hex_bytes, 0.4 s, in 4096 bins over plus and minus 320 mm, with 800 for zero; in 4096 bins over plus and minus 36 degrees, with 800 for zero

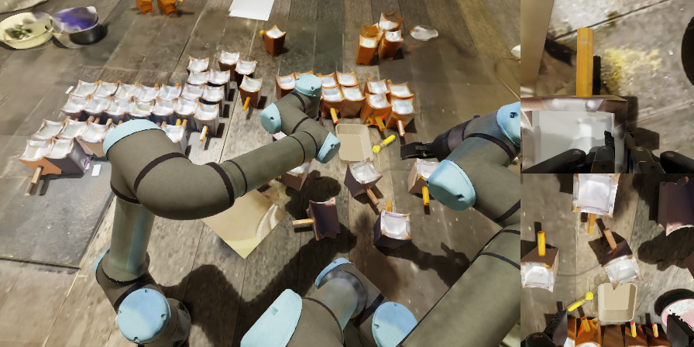R 415 609 457, 1 89 46, -100 -1 5, 88. L 150 859 643, 4 100 -4, 47 2 88, 11. Camera 1009, 1 83 55, 100 -1 0

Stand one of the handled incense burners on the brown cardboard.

80080080080080080000083D7997E580F80A8A1FFF
